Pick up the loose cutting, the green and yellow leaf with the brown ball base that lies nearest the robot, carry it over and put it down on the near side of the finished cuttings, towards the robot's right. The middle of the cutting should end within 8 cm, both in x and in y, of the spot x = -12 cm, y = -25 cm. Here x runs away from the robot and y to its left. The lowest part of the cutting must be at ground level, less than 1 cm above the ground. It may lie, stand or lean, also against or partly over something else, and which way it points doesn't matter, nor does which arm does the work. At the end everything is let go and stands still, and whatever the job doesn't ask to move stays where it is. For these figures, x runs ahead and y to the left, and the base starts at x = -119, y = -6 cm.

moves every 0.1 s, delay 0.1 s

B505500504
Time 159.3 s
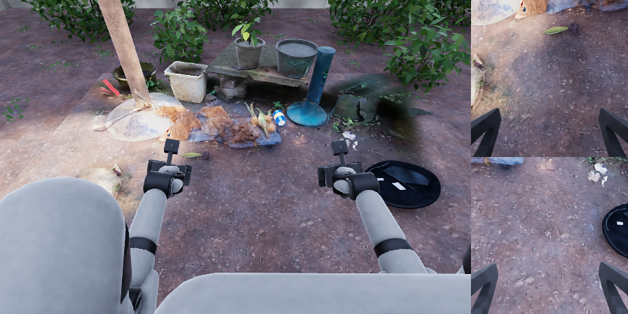C546 R586655385513566574598479501089e575603268 L444654385488565575598520499089e454603267

R502501500 B510500505
R502501500 B515501507
B518501508
B519501508
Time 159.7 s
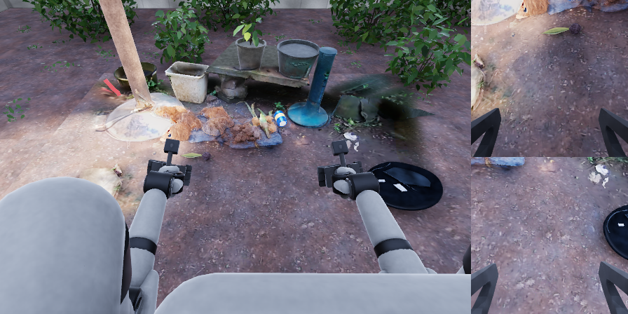C546 R586655385513566574598479501089e575603267 L444654385488565575598520499089e454603267

B519501508
B519502508
B519502508
B519502509
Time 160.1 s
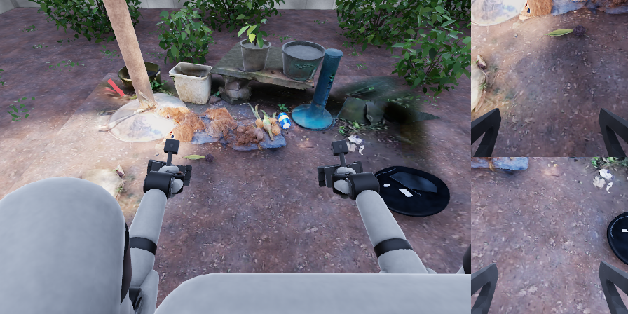C546 R586655385513566574598479501089e575603267 L444654385488565575598520499089e454603267

B520502509
B520502509
B520502508
B519502508
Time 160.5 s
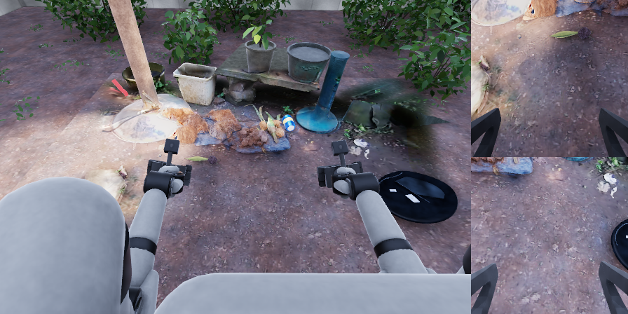C546 R586656385513566574598479501089e575603267 L444654385488565575598520499089e454603267

B519502508
B519503508
B519503508
B519503508
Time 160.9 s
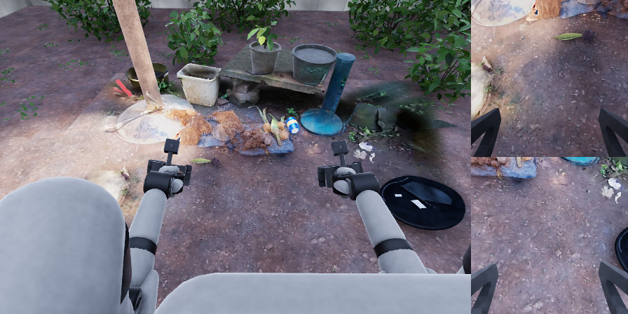C546 R586656385513566574598479501089e575603267 L444654385488565575598520499089e454603267

B519502509
B519502509
B519502509
B519502508
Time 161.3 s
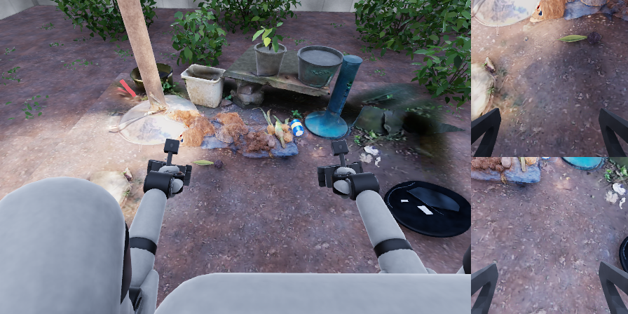C546 R586656385513566574598479501089e575603267 L444654385488565575598520499089e454603267

B519502508
B519502508
B520502508
B520502509
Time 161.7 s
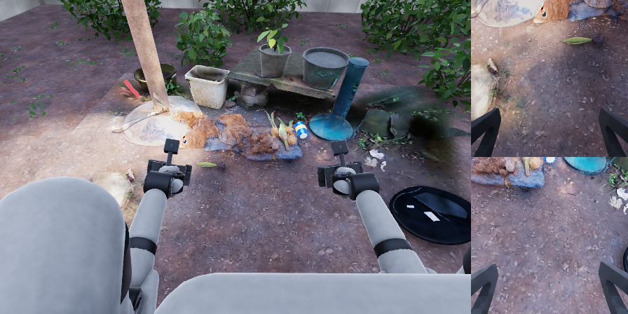C546 R586656385513566574598479501089e575603267 L444654385488565575598520499089e454603267

B520502508
B519502508
B519502508
B519502508
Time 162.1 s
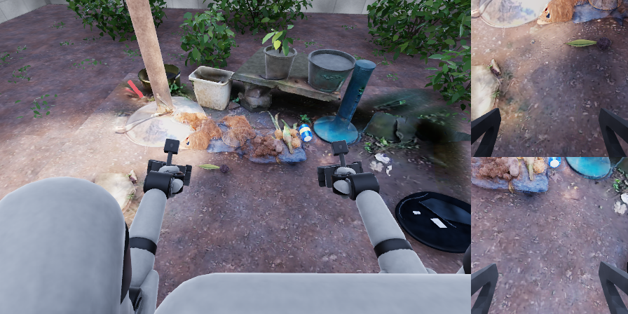C546 R586656385513566574598479501089e575603267 L444654385488565575598520499089e454603267

B519502509
B519502509
B519502509
B519502508
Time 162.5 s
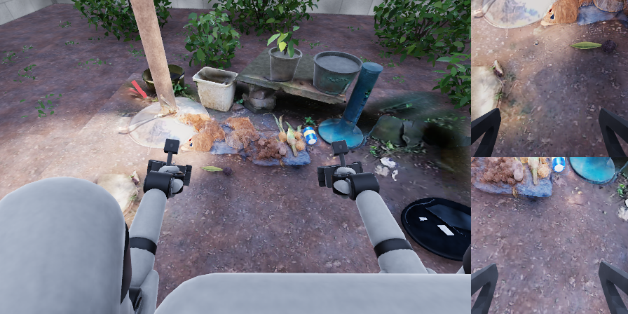C546 R586656385513566574598479501089e575603267 L444654385488565575598520499089e454603267

B519502508
B520503508
B520503508
B520503508
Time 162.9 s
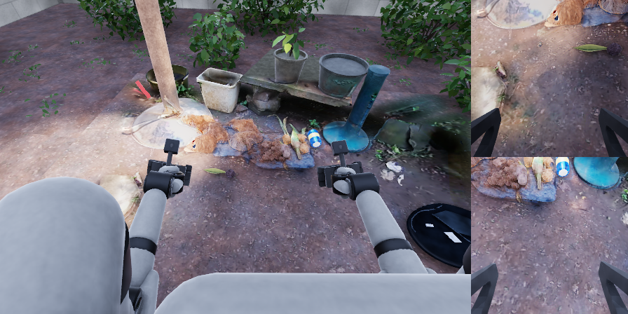C546 R586656385513566574598479501089e575603267 L444654385488565575598520499089e454603267

B519502508
B519502509
B519502509
B519502509
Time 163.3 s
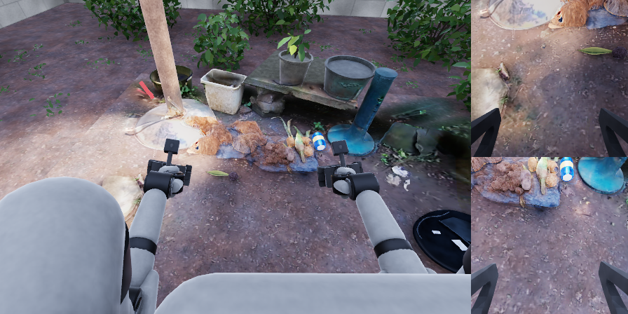C546 R586656385513566574598479501089e575603267 L444654385488565575598520499089e454603267

B520502508
B519502508
B519502508
B519502508
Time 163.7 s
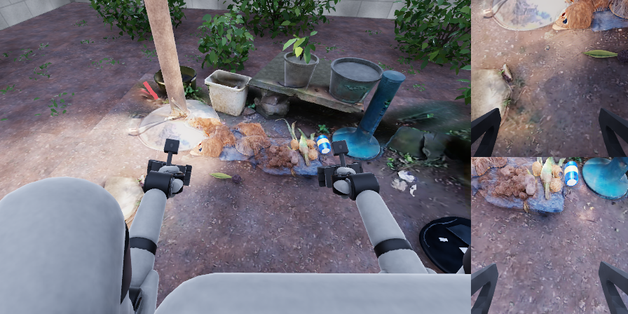C546 R586656385513566574598479501089e575603267 L444654385488565575598520499089e454603267

B519502508
B520502508
B520502508
B520502509
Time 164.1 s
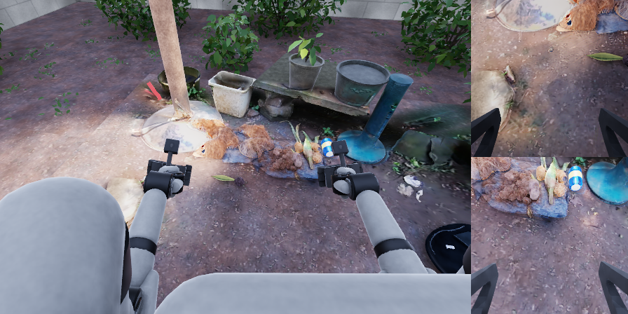C546 R586656385513566574598479501089e575603267 L444654385488565575598520499089e454603267

B520502509
B519502509
B519502508
B519502508
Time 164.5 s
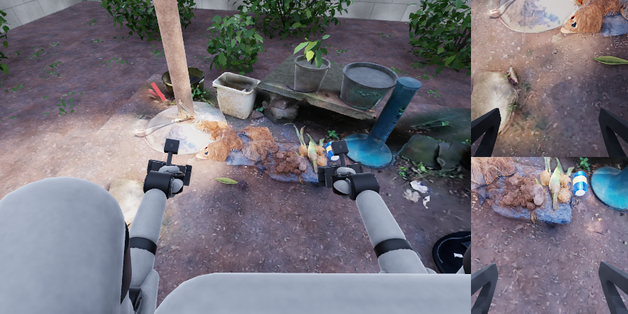C546 R586656385513566574598479501089e575603267 L444654385488565575598520499089e454603267

B519502508
B519502508
B519502509
B519502508
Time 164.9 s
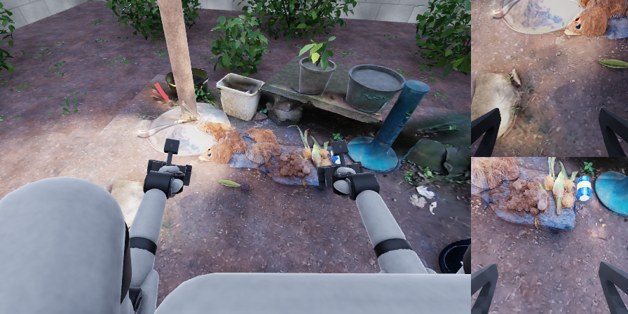C546 R586656385513566574598479501089e575603267 L444654385488565575598520499089e454603267

B520502508
B520502509
B520502509
B520502509
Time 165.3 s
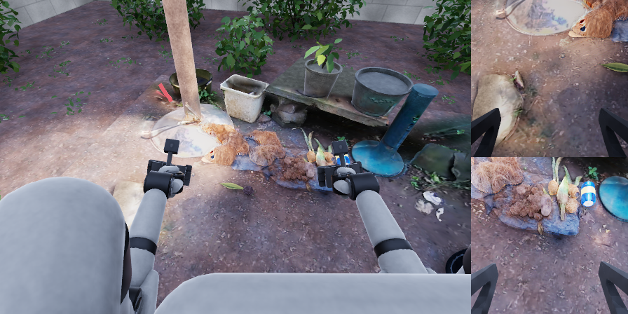C546 R586656385513566574598479501089e575603267 L444654385488565575598520499089e454603267

B519502508
B519502508
B519502508
B519502508
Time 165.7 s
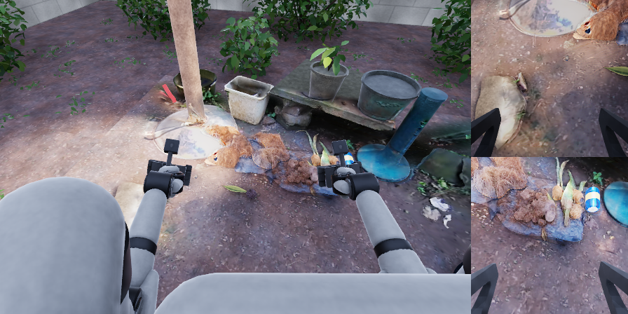C546 R586656385513566574598479501089e575603267 L444654385488565575598520499089e454603267

B520502508
B520502508
B520502508
B520502509
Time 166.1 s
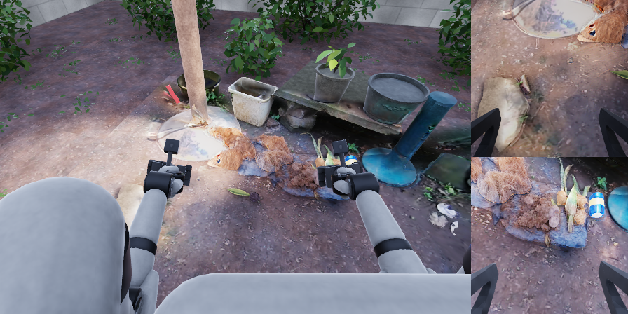C546 R586656385513566574598479501089e575603267 L444654385488565575598520499089e454603267

B519502509
B519502509
B519502508
B519502508
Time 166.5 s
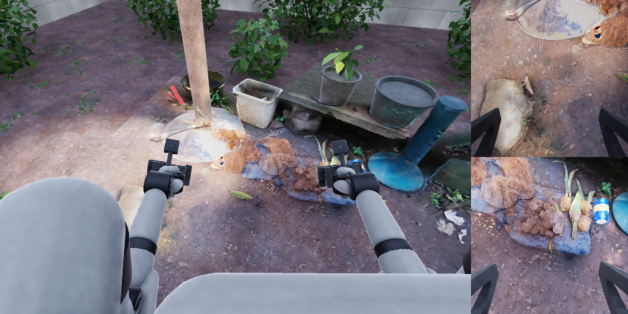C546 R586656385513566574598479501089e575603267 L444654385488565575598520499089e454603267

B520502508
B520502508
B520502508
B519502508
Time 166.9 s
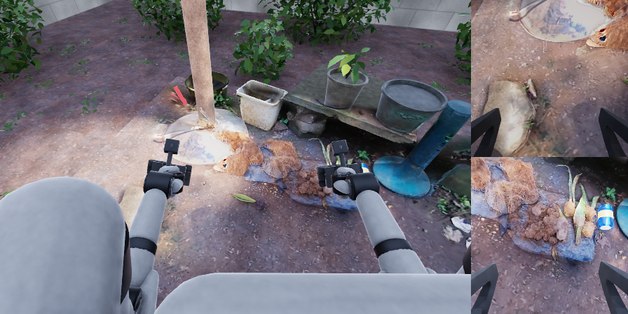C546 R586656385513566574598479501089e575603267 L444654385488565575598520499089e454603267

B519502509
B519502509
B519502509
B520502508
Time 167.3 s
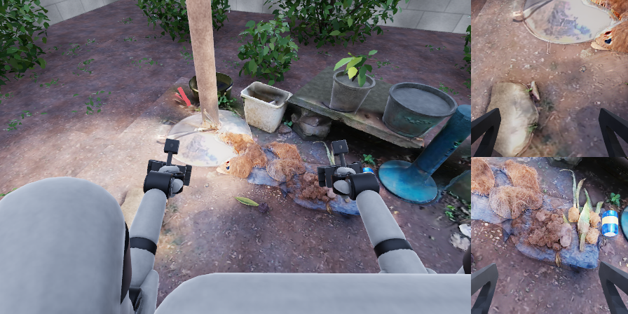C546 R586656385513566574598479501089e575603267 L444654385488565575598520499089e454603267

B520502508
B520502508
B520502508
B519502508
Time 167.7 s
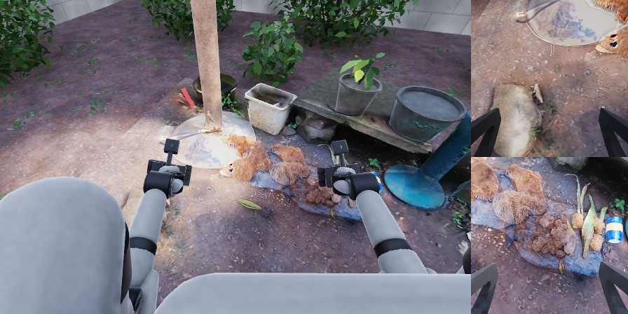C546 R586656385513566574598479501089e575603267 L444654385488565575598520499089e454603267

B519502508
B519502509
B519502509
B520502509
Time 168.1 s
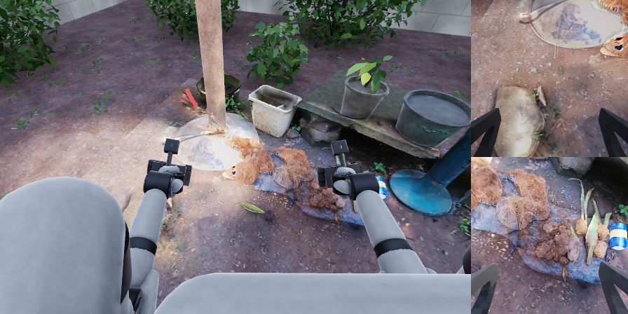C546 R586656385513566574598479501089e575603267 L444654385488565575598520499089e454603267

B520502508
B520502508
B520502508
B520502508
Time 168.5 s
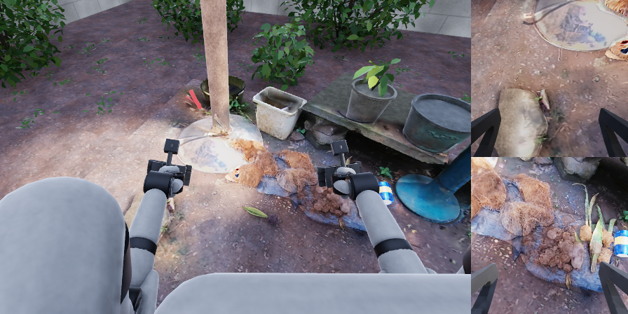C546 R586656385513566574598479501089e575603267 L444654385488565575598520499089e454603267

B519502508
B519502508
B519502509
B519502509
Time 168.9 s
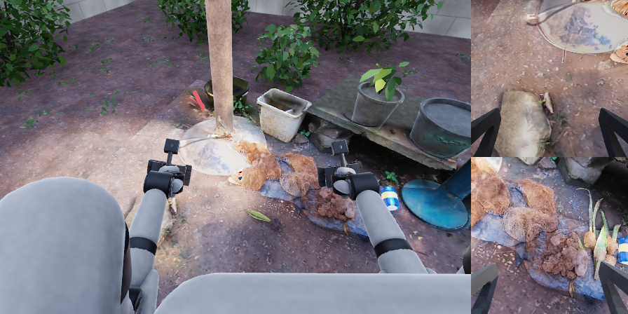C546 R586656385513566574598479501089e575603267 L444654385488565575598520499089e454603267

B520502509
B520502508
B520502508
B520502508
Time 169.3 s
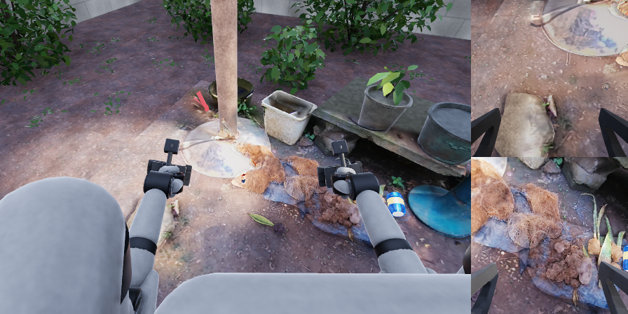C546 R586656385513566574598479501089e575603267 L444654385488565575598520499089e454603267

B520502508
B519502508
B519501508
B519501509
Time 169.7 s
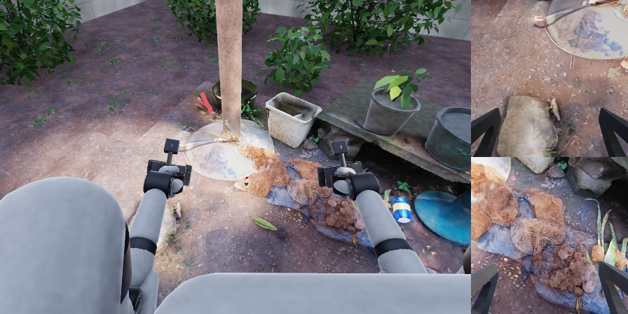C546 R586656385513566574598479501089e575603267 L444654385488565575598520499089e454603267

B515501506
B510501504
B505501502
hold
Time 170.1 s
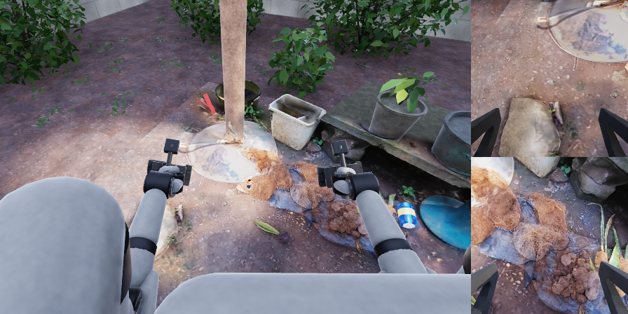C546 R586656385513566574598479501089e575603267 L444654385488565575598520499089e454603267

hold
hold
R496511494498496500500
R492522489495492500500
R488532485493489499500
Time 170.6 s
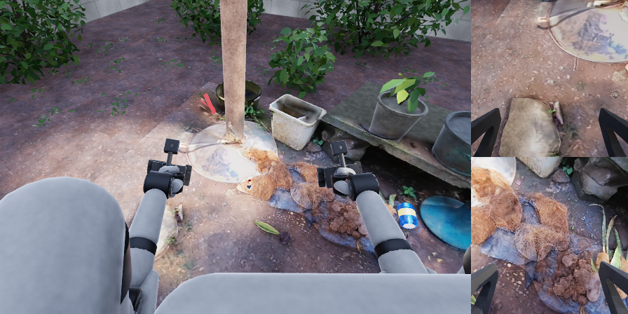C546 R585657385511567574598480504089e575602267 L444654385488565575598520499089e454603267

R488536483493489499500
R488533485494489500500
R489532485493489500500
R489532486493488500500
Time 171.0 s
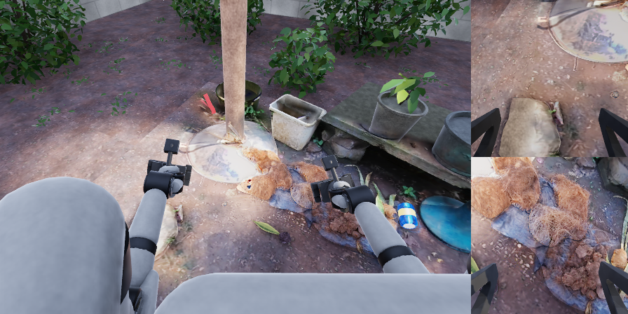C546 R580671378501573568596480520089e578602266 L444654385488565575598520499089e454603267

R489530488494489500500
R490527491495489499500
R488528491494489499500
R487528490494489500500
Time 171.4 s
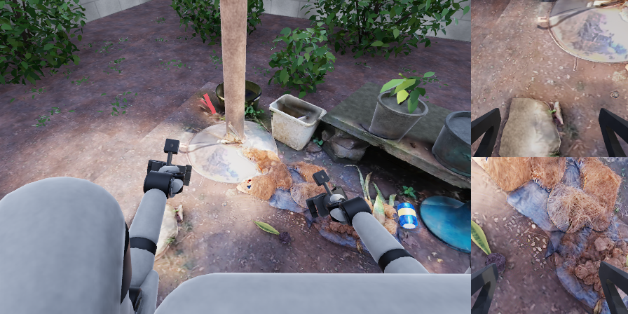C546 R576684372492579560591482536089e578600269 L444654385488565575598520499089e454603267

R486528491494489500500
R484529493495488500500
R484527494495489501500
R483527494494489501500
